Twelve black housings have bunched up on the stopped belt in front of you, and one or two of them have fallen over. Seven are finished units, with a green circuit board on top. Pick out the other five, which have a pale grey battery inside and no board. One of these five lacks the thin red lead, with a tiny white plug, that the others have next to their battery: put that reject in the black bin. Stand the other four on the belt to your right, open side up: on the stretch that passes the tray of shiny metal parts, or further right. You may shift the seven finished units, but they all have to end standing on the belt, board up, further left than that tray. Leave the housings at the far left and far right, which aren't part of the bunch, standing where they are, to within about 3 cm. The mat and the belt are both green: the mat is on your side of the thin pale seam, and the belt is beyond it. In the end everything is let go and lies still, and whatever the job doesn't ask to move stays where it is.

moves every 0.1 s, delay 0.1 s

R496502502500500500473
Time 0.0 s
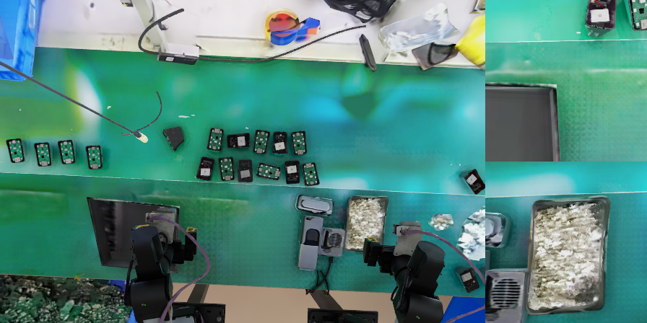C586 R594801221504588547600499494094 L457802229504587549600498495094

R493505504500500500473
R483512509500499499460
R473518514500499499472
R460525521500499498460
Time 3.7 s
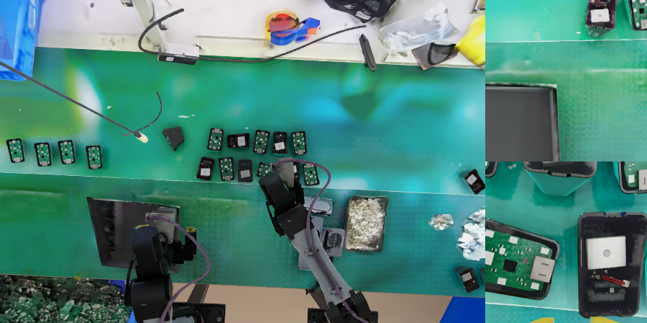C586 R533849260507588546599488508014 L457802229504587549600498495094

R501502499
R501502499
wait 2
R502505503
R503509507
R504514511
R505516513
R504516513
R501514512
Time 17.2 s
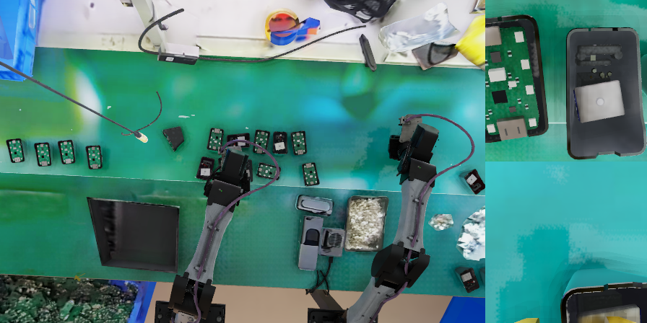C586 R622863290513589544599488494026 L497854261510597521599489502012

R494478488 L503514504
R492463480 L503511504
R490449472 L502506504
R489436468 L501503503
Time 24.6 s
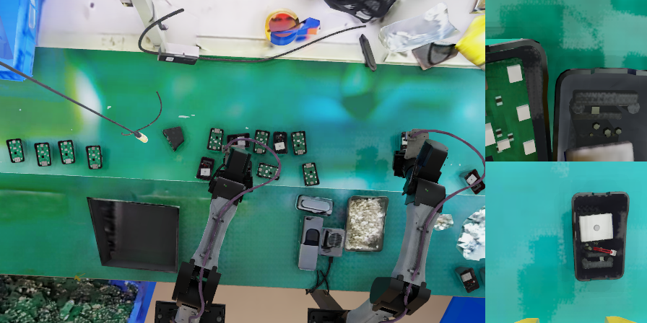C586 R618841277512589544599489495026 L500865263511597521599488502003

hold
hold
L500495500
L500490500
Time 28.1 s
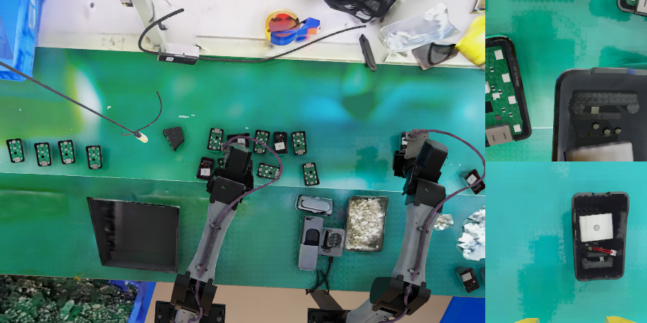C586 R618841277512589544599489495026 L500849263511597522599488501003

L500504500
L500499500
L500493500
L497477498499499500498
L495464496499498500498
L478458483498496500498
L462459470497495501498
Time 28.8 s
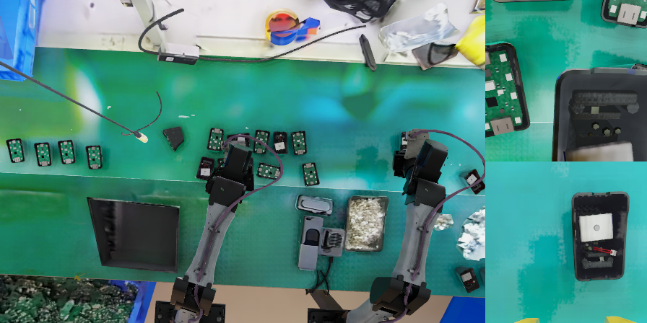C586 R618841277512589544599489495026 L500840264512596524599487501003

R494500500500500500511 L442475455495494501498
R488501499500500500511 L433491448495495501498
R471502498500500501517 L432509445493497501498
R456501497501500501511 L435515449494498500498
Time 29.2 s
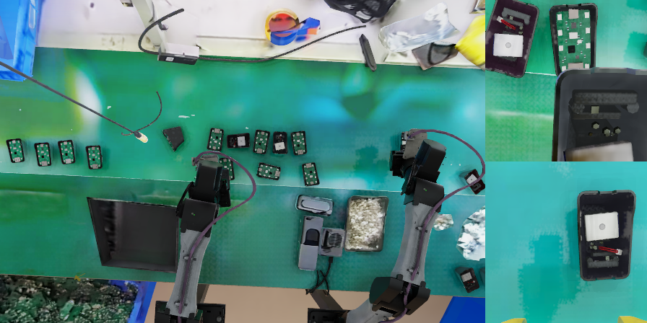C586 R616842277511589543599490495039 L481828252509596527599488510003

R438494496502500501517 L439515453496500499498
R428486497505501501511 L440513454497501498498
R423482498507502501506 L442510456498501498498
R424484497506504501500 L443510457498502498498
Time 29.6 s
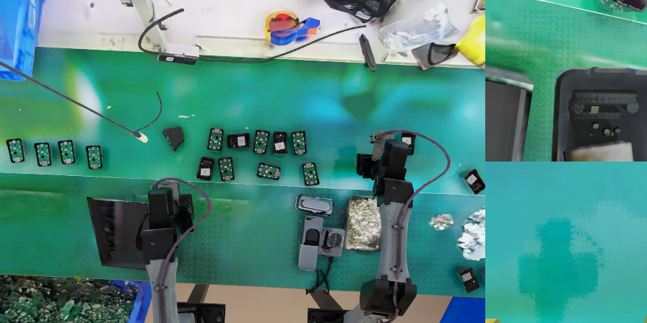C586 R593847275506591540600493500057 L457829236506597525598490518003

R426488497505505501500 L447518457497503498498
R427491496505506501500 L450526457496504497498
R427493495504507502500 L460543463496505496498
R428494495504507502500 L468555471498506496498
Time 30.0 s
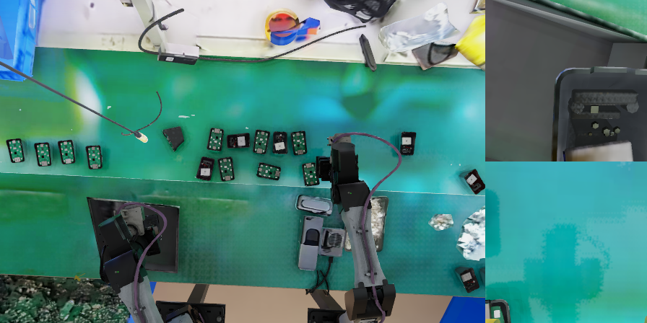C586 R564846274503591542600496503057 L436832221503597525597491524003

R431495497503507502500 L481561484500507496498
R434498500503507501500 L488560496502507497498
R446506503501507500500 L494551506504506498498
R456512503500507500500 L497546509504504498498
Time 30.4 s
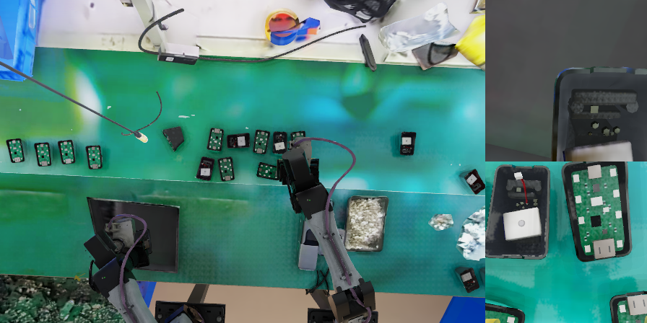C586 R538845273499589545600500503057 L429848213506598520597490522003

R483518509500507499500 L498542509503503498498
R502520515501506499500 L500539507503501498498
R513516516501505498500 L501532505502501497498
R514511517502504498500 L502527504501501496498
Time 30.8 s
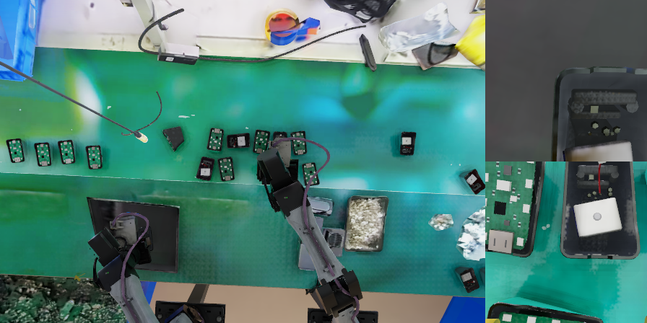C586 R528851273498590543600501501057 L428858214505597523598491519003

R510506512502503498500 L502520504501501496498
R505501509503502498500 L504516502500500496498
R504499507503501498500 L506515499499500495498
R504498507503501498500 L507514498499500494498
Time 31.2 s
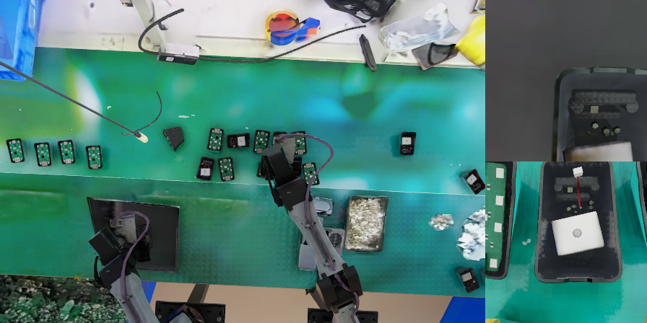C586 R530854276499590543600501498057 L427860216503597525598492518003

R505499506502501498500 L507514497498500494498
R505499505502501498500 L508514497498500494498
R505500504502501498500 L508514497498500494498
R504499504502501498500 L507514497498500494498
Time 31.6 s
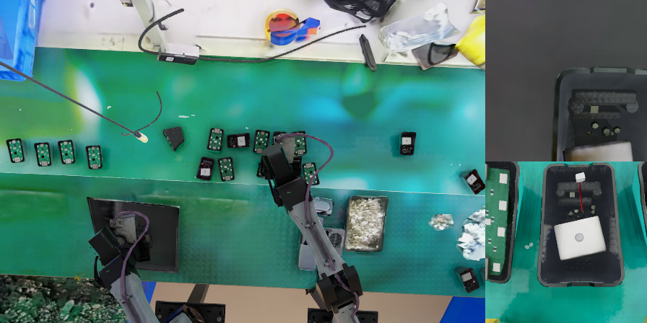C586 R530854276499590544600502498057 L427860216503597525598492518003

R505500504501501497500 L507514497498500494498
R505500503501501497500 L507514497498500494498
R505500503501501497500 L507514497498500494498
R506500503501501497500 L508514497498500494498
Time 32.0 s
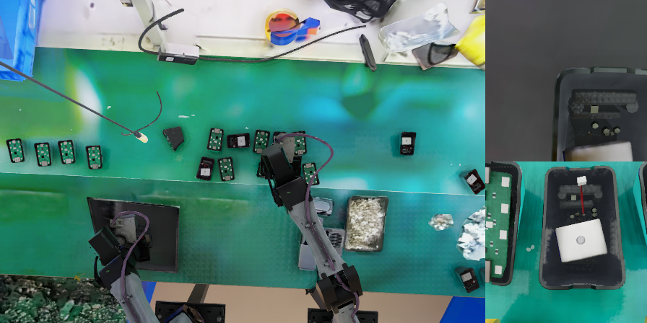C586 R530854276499590544600502498057 L427861216503597525598492518003

R506500503501501497500 L507513497498500495498
R506500503501501497500 L505508498499500497498
R506500503501501497500 L503504500
R506500503501501497500 L503504500
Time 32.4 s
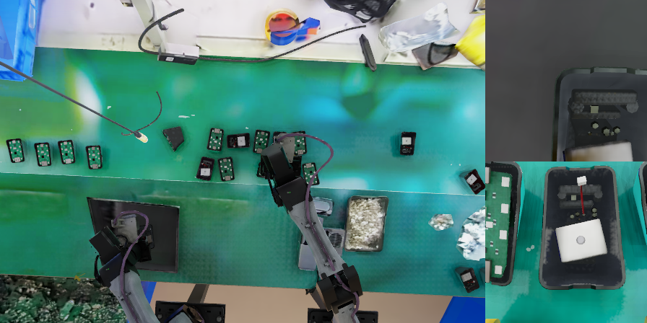C586 R530854276499590544600502498057 L428863215506597523598489519003

R505500503 L503504499
R503500502 L503504499
R502500502 L503504499
R502501502 L503504499
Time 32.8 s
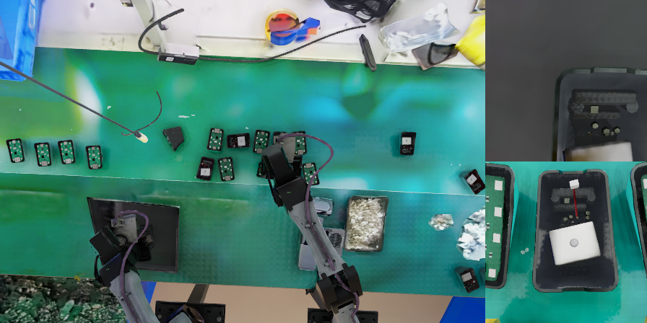C586 R531853277501589545600500498057 L428863215506597524598489519003

R501501502 L503504499
L503504499
L503504499
L502503499
L501501499
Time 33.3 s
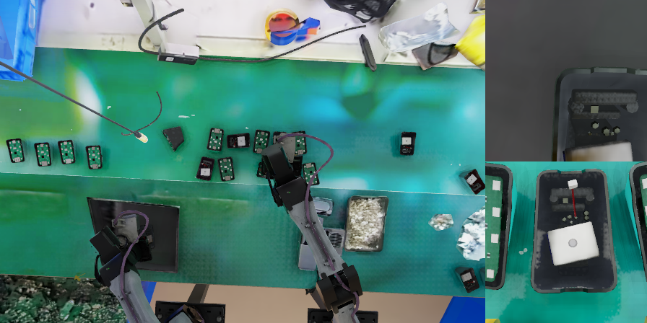C586 R531854277501589545600500498057 L428864215507597523598488519003

hold
R501498501
hold
hold
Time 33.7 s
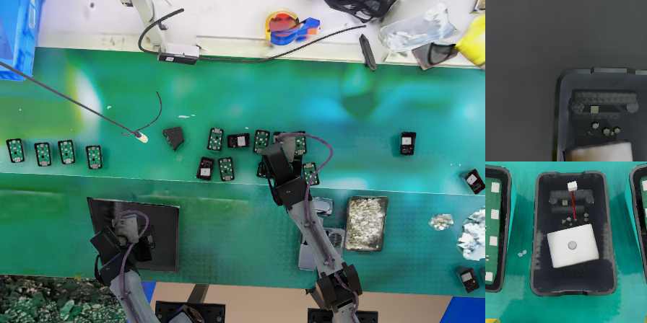C586 R531854277501589545600500498057 L429864215508597523598488519003

hold
R501504503 L501500500500500500524
R501509506 L501500500500500500524
R501515509 L501500500500500500517
R500519511 L501500500
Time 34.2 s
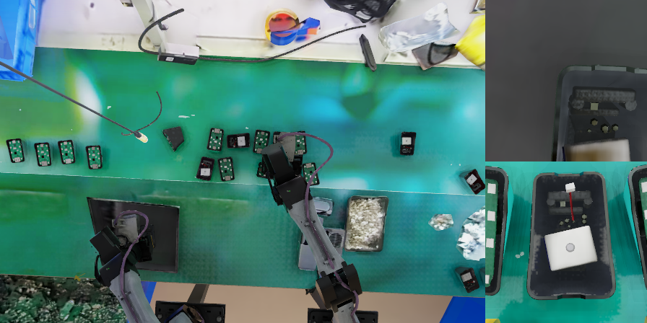C586 R531855277502589545600499498057 L429864215508597524597488519025

R499519512 L500494500
R498518513 L500488500
R498513512 L500470500
R498510510 L499452501
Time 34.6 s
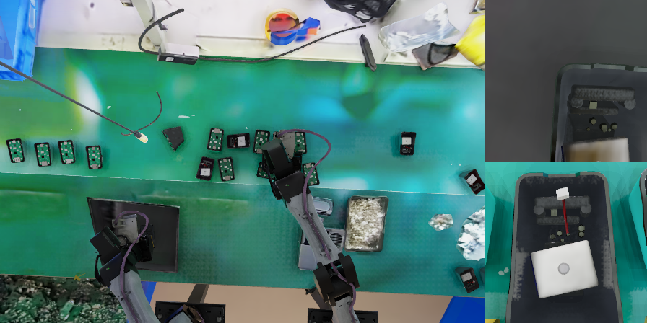C586 R532862280503590543600498497057 L429863215508597523597487519026

R497503507 L500438499
R497498505 L504435494
R497498504 L510447485
R497498503 L513458481497500497500
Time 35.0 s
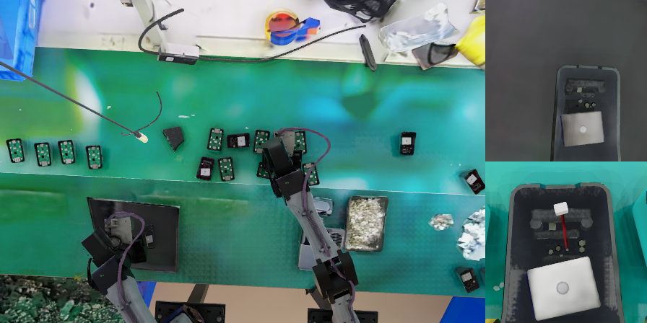C586 R532864281503590544600498497057 L427847217505596527598490518026

R497499502 L513472481496500497500
R497500502 L510479484497500498500
R497500502 L507485489
R497500502 L504488494
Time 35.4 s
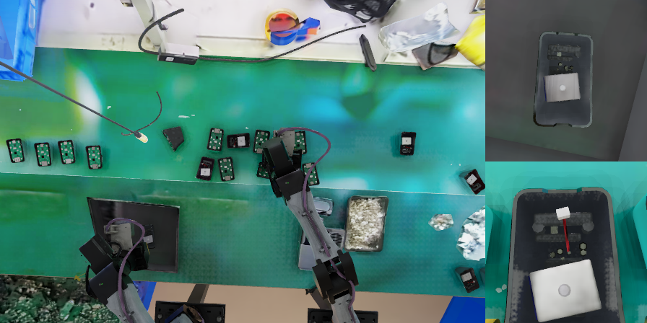C586 R532863282503589545600498497057 L430840212508597523597487519026

R498501501 L501489497
R498501501 L500489499
R498501501 L499489500502501502500
R498501501 L499489500502501502500
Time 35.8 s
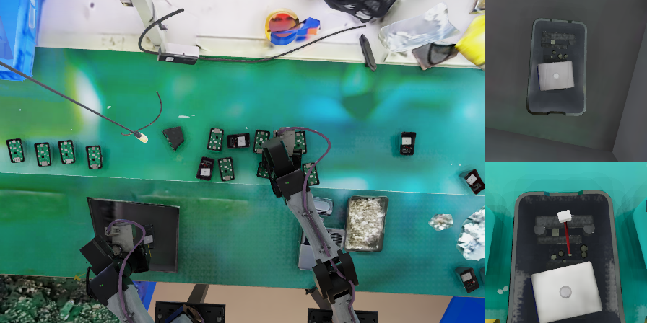C586 R532863282502589545600499497057 L431839211509597522597486520026

R498501501 L499489500502501502500
R498501501 L499489500502501502500
R498501501 L499489500502501502500
R498501501 L498489501503501502500
R498501501 L499491501502500502500
R498501501 L499495500
R498500501 L500497499
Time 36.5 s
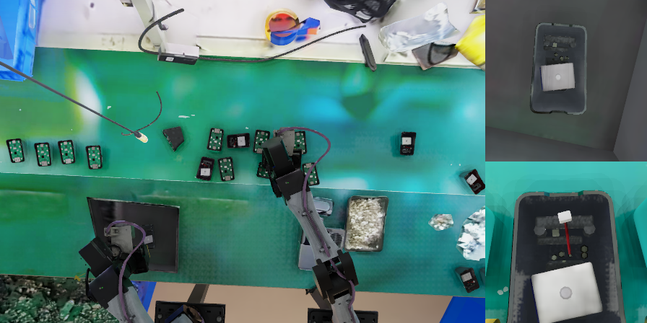C586 R532863282502589545600499497057 L431837211508597524597487519026

L500498500
L500498500
L500498500
L500498500
L500498500
L500498500
L500498500
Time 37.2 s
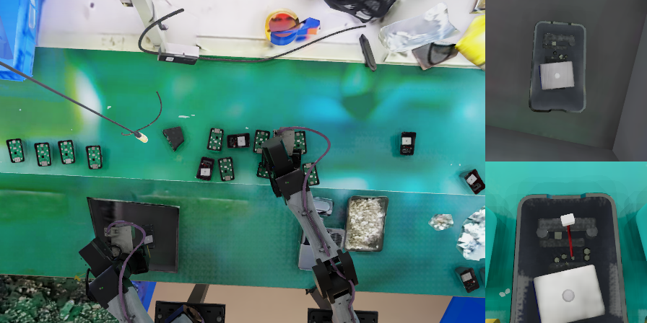C586 R532863282502589545600499497057 L431837211508597523597487519026

L500498500
L499498500
hold
hold
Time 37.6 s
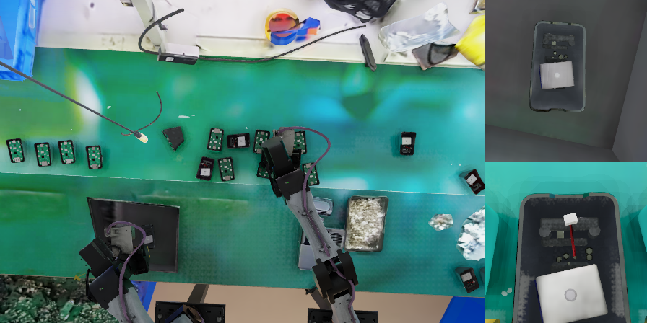C586 R531863282502589545600499498057 L431837211508597524597487519026

hold
hold
R500500500500500500472
R500500500500500500472
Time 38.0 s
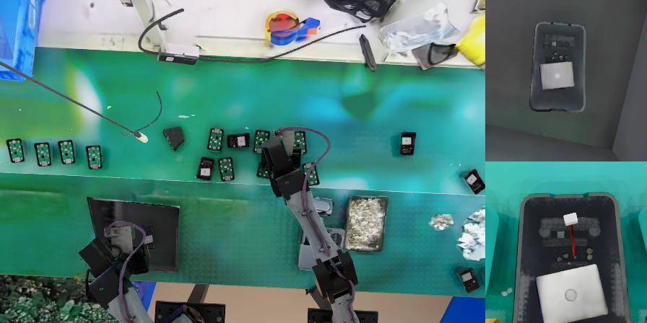C586 R531863282502589545600499498051 L431837211508597524597487519026

R500500500500500500484
R500500500500500500486
R500500500500500500486
R500500500500500500486
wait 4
R500494500
R500488500
R500471499
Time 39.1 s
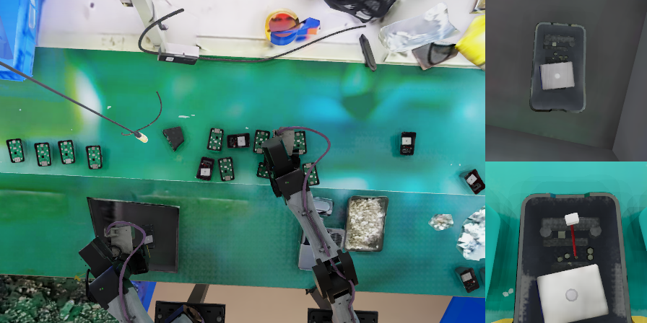C586 R531863283501589545600500498044 L431837211508597524597488519026

R501457497
R513443491 L500501506502503500522
R526436484 L500502512504505499522
R552453471496501498490 L500504528508511497534
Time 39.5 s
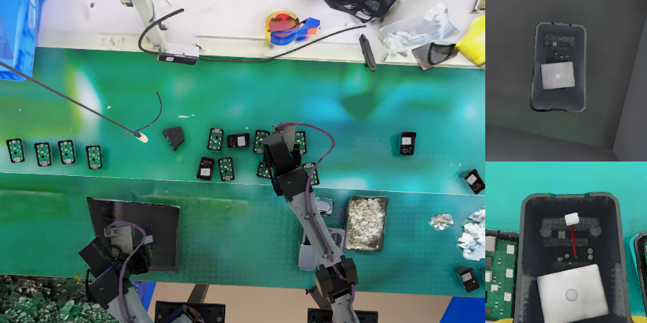C586 R531850285500588548600501498044 L431837211508597524597488519041

R570461464497501499490 L501506544513517495523
R581471459 L501509565520525493534
R581478463 L503510580525532492523
R575486467503498500490 L504509589529536491512
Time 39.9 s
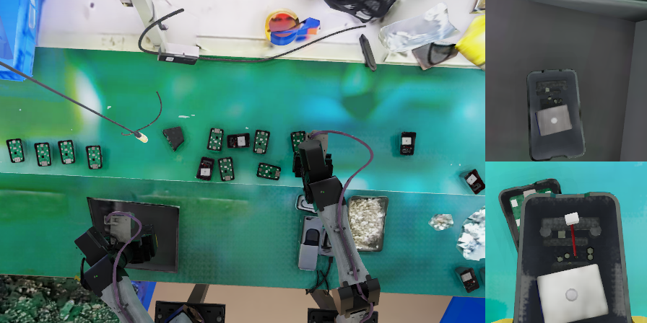C586 R554842275503591542600499494044 L430839222516594530598482504085

R570490470504496501490 L505507593532538491500
R569490471504495501490 L507506590532537490500
R570488471505495501490 L509504586532537490500
R570488471505495500490 L512504580529534490500
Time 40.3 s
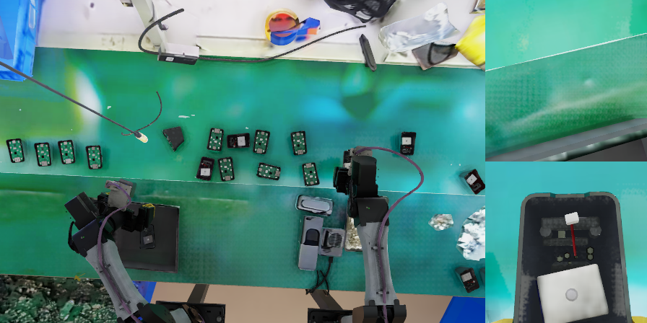C586 R582842264504591541600500491044 L428844248536583543591477467091

R568491471504494500490 L515506574527531491500
R562504477504493500490 L520509564525530490500
R558516482503493500490 L523512556524530489500
R540529493503492500490 L527516543522530488500
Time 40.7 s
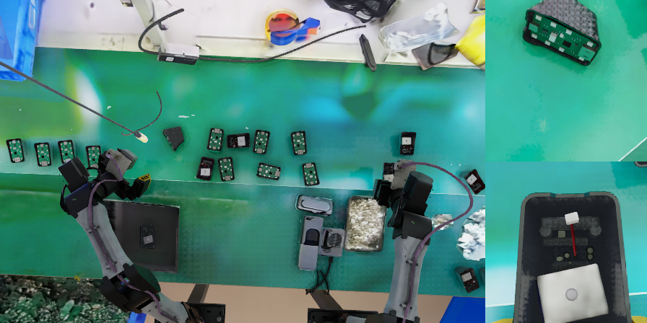C586 R608842256505590543599500488044 L428847273553569549576486437091

R526538504503492500490 L530519531520529487500
R509543512502492501490 L535521518517526488500
R500542514501494502490 L538521511514522488500
R499532513502496501490 L537518506509515490500
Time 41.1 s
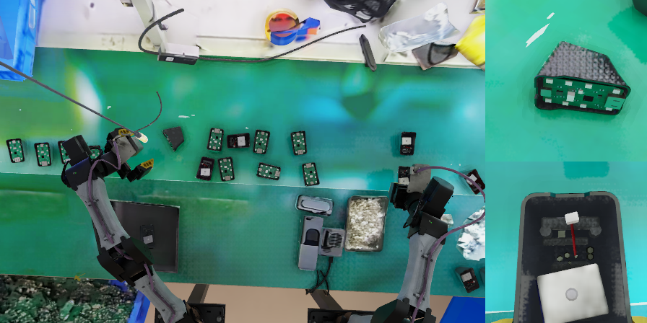C586 R620854255504590543600500492044 L432853284569557544557496418091

R499525513503497501490 L533515506506510491500
R498519509503498501490 L525511505504505492500
R497516506 L519512504502503493500
R495511502 L514511502501502494500
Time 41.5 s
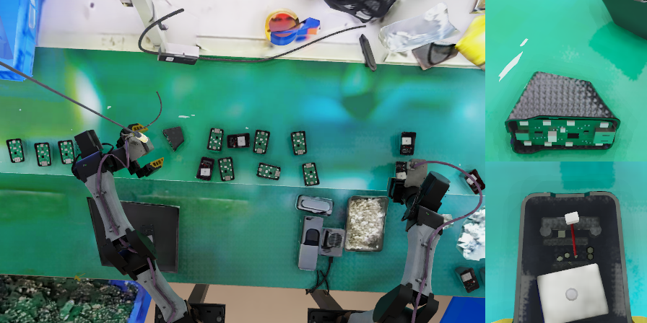C586 R621862259504590544600499493044 L439857286575553541548499412091

R495507500 L511506501501502494500
R494505498 L511506500500501494500
R493505497 L511506499499501493500
R493506496 L511506499499501493500
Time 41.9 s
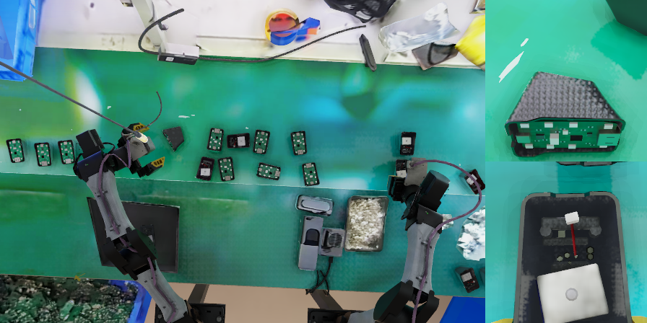C586 R622862260504589546600499493044 L440857287574553541548501412091

R493506496 L511504499499501493500
R493506495 L511504499499501493500
R493506495 L511504499499502493500
R493506495 L511504499499502493500
R493506495 L510505499499501494500
